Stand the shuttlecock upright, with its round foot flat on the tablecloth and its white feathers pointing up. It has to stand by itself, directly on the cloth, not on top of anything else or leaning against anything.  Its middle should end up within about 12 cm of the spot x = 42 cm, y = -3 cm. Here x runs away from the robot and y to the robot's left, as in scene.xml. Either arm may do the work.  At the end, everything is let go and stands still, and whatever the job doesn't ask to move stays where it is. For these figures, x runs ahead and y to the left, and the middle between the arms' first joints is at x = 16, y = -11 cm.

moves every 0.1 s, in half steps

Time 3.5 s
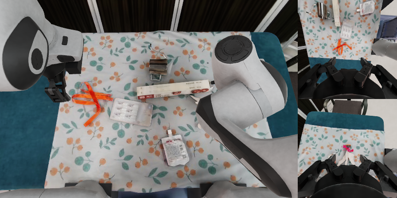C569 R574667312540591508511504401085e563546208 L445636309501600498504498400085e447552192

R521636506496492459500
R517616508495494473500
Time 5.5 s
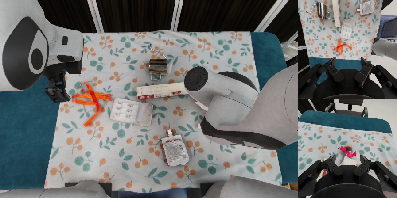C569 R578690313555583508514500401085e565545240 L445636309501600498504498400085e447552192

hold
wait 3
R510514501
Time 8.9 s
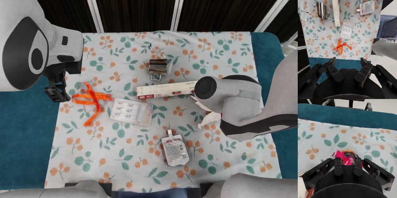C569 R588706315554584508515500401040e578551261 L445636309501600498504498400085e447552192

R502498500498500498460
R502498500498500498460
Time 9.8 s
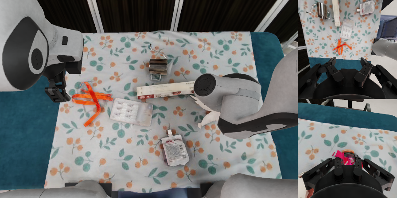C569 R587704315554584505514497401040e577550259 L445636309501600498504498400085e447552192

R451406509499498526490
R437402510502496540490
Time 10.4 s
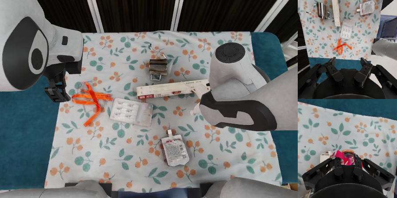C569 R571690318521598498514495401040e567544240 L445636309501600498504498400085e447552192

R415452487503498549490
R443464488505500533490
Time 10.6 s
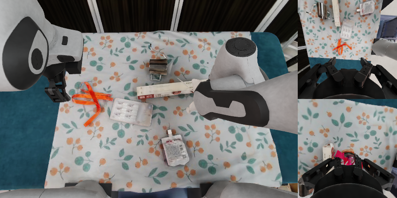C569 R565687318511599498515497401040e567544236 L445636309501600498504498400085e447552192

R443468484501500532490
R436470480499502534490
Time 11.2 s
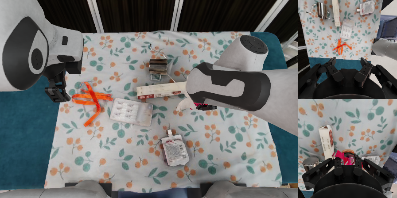C569 R549684316484599494515497401040e568544233 L445636309501600498504498400085e447552192

R433472485499500534490
R425474483498502538490
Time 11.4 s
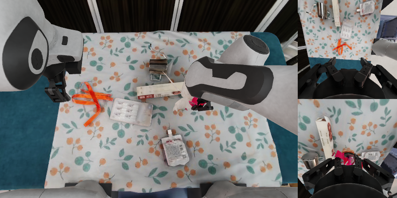C569 R543683314473596493515497401040e568544233 L445636309501600498504498400085e447552192

R437476484499502534490
R434480479498502536490
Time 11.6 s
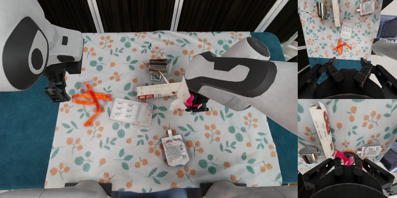C569 R537682313464593491515497401040e568544233 L445636309501600498504498400085e447552192

R428484477498502540490
R440486480499502534490
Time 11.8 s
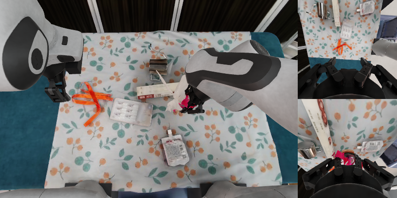C569 R533681311457590491515497401040e569544233 L445636309501600498504498400085e447552192

R436494476496502536490
R431500471496502538490
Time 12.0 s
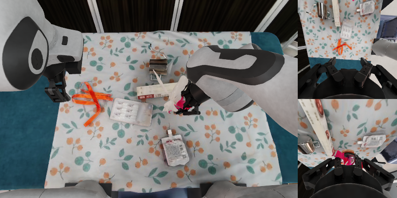C569 R527680310449585490516498401040e569544233 L445636309501600498504498400085e447552192

R444506474497502532490
R443514468495502534490
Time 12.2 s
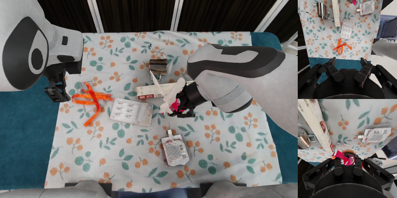C569 R520680307439578489516499401040e568544235 L445636309501600498504498400085e447552192

R439518464494502536490
R447518467495502532490
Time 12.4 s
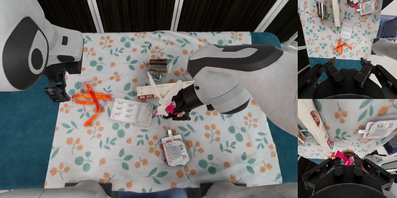C569 R515680305432572488516499401040e568544238 L445636309501600498504498400085e447552192

R446524460496502522490
R442528454496502516490
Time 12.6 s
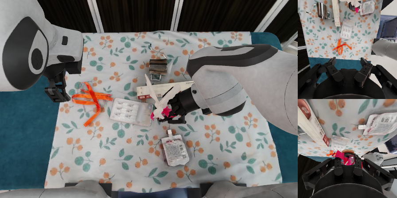C569 R510682302427567487516498401040e567545241 L445636309501600498504498400085e447552192

R433530447497502512490
R448526453497502506490
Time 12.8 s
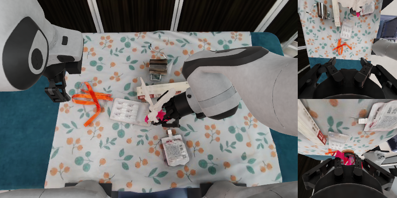C569 R505683299424564487516498401040e565545243 L445636309501600498504498400085e447552192

R453532447
R457540445
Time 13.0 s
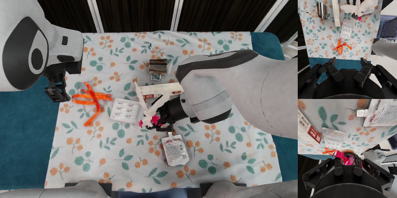C569 R500684296423562486516497401040e564546244 L445636309501600498504498400085e447552192

R454548441
R469544449
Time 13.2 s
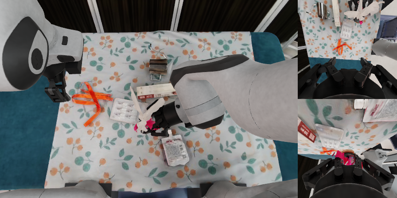C569 R495687292423562486516498401040e562546245 L445636309501600498504498400085e447552192

R473556447503500494490
R479562452503502494490
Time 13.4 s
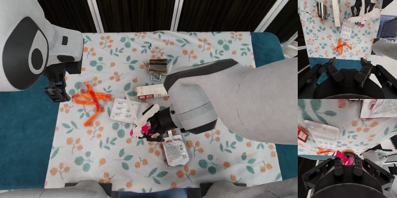C569 R492689289423562486516498401040e559547247 L445636309501600498504498400085e447552192

R480568454503502494490
R486564456501502492490
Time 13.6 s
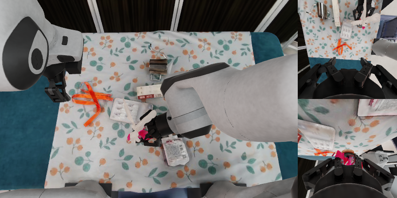C569 R490692286422562487516499401040e558548249 L445636309501600498504498400085e447552192

R491562467501500492490
R494556481501502494490
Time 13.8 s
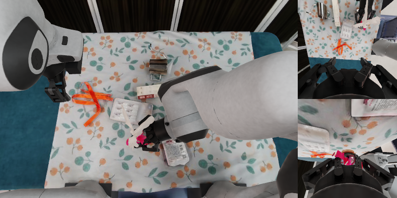C569 R489697282423562486516498401040e555549253 L445636309501600498504498400085e447552192

R497550492501502494490
R500546496501502494490
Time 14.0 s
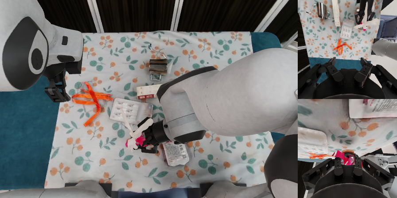C569 R488699281423562486516498401040e553550255 L445636309501600498504498400085e447552192

R500540496503502494490
R500536496503502494490
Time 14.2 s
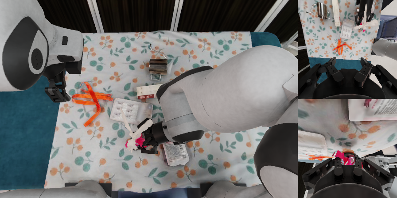C569 R488702281423562486516498401040e552552259 L445636309501600498504498400085e447552192

R502532496503502494490
R504532496501502494490
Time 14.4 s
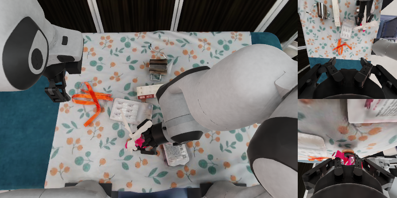C569 R487703280423562486516498401040e551553260 L445636309501600498504498400085e447552192

R504530496501502494490
R504526498501502494490
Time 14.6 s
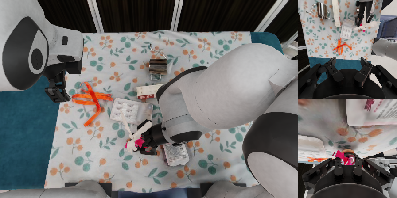C569 R487704280423562486516498401040e550554261 L445636309501600498504498400085e447552192

R506522499503500494490
R506516501
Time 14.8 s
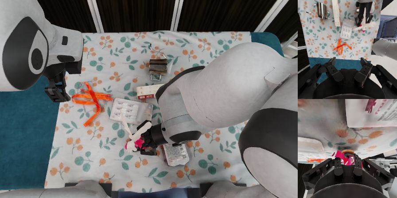C569 R487706280423562486516498401040e550555262 L445636309501600498504498400085e447552192

R506512501
R506512501501502494490
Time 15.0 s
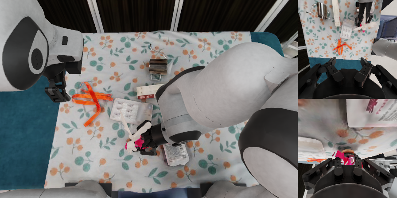C569 R487706280423562486516498401040e550555262 L445636309501600498504498400085e447552192

R508512501501502494490
R508512501501502494490
R508512501501502494490
R508512501501502494490
R508512501501502494490
R508512501501502494490
R508512501
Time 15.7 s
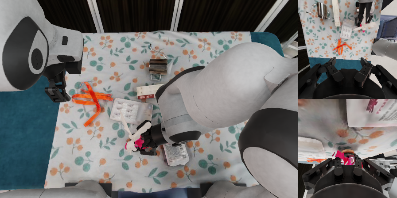C569 R487706280423562486516498401040e550555262 L445636309501600498504498400085e447552192

R508512501
R508512501
R508512501501502494530
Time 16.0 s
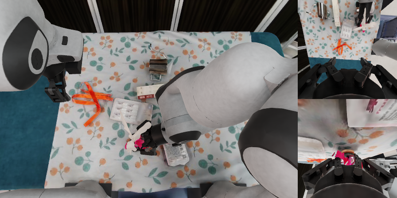C569 R487706280423562486516498401040e550555262 L445636309501600498504498400085e447552192

R508512501501502494530
R508512501501502494530
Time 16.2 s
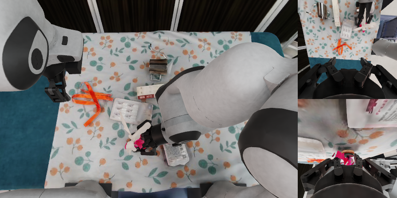C569 R487706280423563487516498401052e550555263 L445636309501600498504498400085e447552192

R506510499500502496525
R502506498500500498513
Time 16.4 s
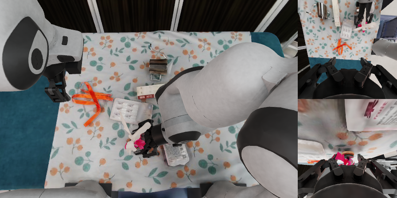C569 R488707280424564487515498401070e549555263 L445636309501600498504498400085e447552192

hold
hold
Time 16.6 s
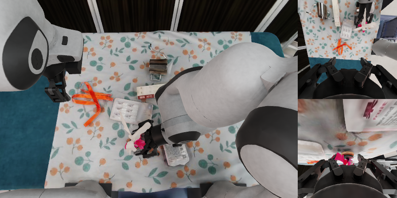C569 R488707280424564487515497401070e549555263 L445636309501600498504498400085e447552192

hold
hold
hold
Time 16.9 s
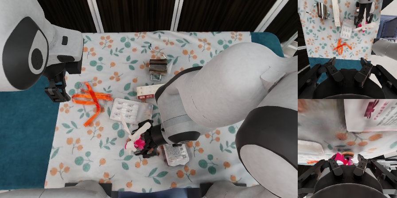C569 R488707280424564487515498401070e549555263 L445636309501600498504498400085e447552192

hold
hold
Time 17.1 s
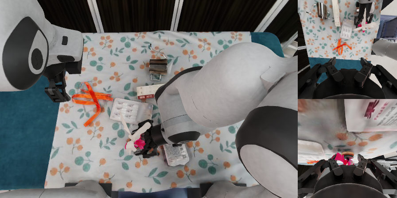C569 R488707280424564487516498401070e549555263 L445636309501600498504498400085e447552192

hold
R516486504
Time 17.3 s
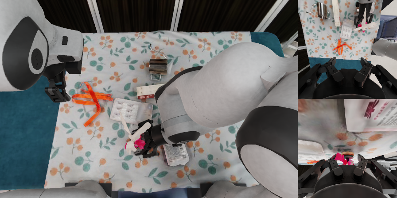C569 R488707280424564487516498401070e549555263 L445636309501600498504498400085e447552192

R530476505
R555452510
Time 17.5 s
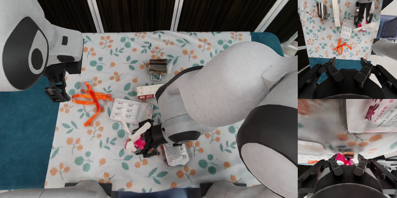C569 R488707281424564487515498401070e550555263 L445636309501600498504498400085e447552192

R581430510
R600408510
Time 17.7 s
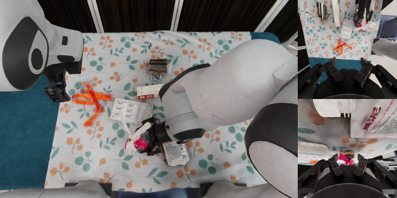C569 R494705283425565486516498401070e553553261 L445636309501600498504498400085e447552192

R606392507
R577406496
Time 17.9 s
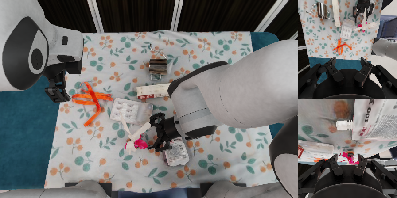C569 R501700285426566487516498401070e558550256 L445636309501600498504498400085e447552192

R546428484
R521452474
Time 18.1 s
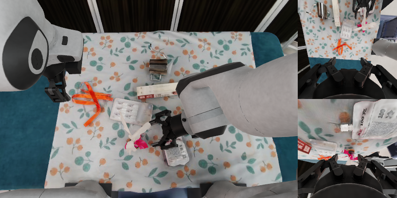C569 R504697287425566489514500401070e561547251 L445636309501600498504498400085e447552192

R507470471496498504500
R505478474494498503500
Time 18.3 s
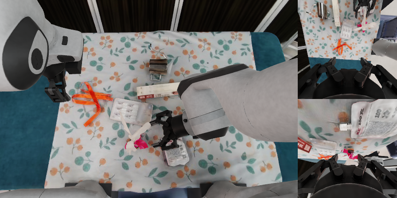C569 R505695286425566490514500401070e561547248 L445636309501600498504498400085e447552192

R502480476494498503500
R502480478494498503500
R502480478494498503500
R502480478494498503500
R502480478496498504500
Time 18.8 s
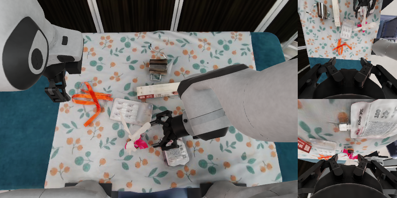C569 R505695286425566489514500401070e561547248 L445636309501600498504498400085e447552192

R502480478496498504500
R504480480
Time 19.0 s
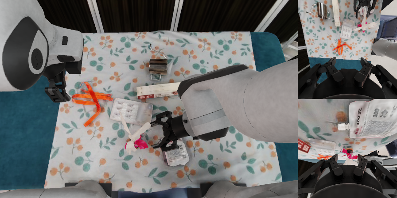C569 R505695285425565489514499401070e561547248 L445636309501600498504498400085e447552192

R504480484
R503480486
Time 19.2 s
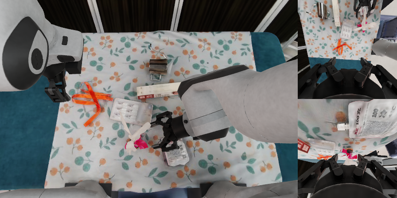C569 R505695285425565489514499401070e561547248 L445636309501600498504498400085e447552192

R501480486
R501480486
R501482486
R501482486
R503482486
R503482486
R503482486
R501482486
R501482486
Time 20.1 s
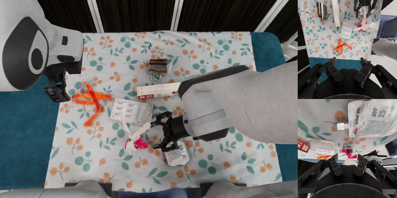C569 R505695284425565488515499401070e562546247 L445636309501600498504498400085e447552192

R503482488
R503486490
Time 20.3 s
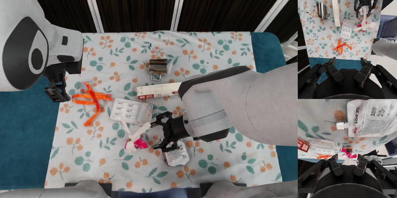C569 R505694284425565488515499401070e562546247 L445636309501600498504498400085e447552192

R503486492
R501488492
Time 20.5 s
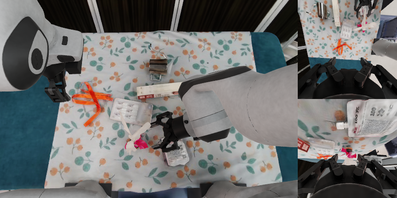C569 R505694284425565488515499401070e562546246 L445636309501600498504498400085e447552192

R501488492
R501490492
R501490492
R501490492
R501490492
R501490492
R503490492
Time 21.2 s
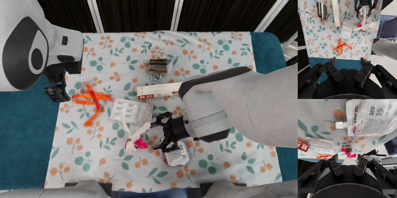C569 R505694283425564488515499401070e562546246 L445636309501600498504498400085e447552192

R502492496
R502494498
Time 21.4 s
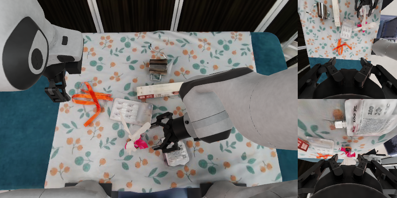C569 R505693283424564488515498401070e562546245 L445636309501600498504498400085e447552192

R500496500
hold
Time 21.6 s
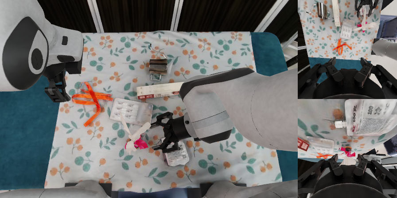C569 R505693283424564488515499401070e563546244 L445636309501600498504498400085e447552192

hold
hold
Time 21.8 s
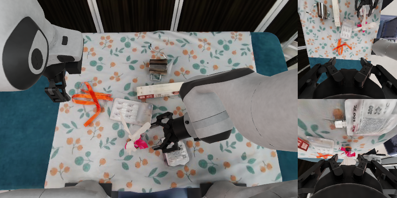C569 R505693283424564488515499401070e563546244 L445636309501600498504498400085e447552192

hold
hold
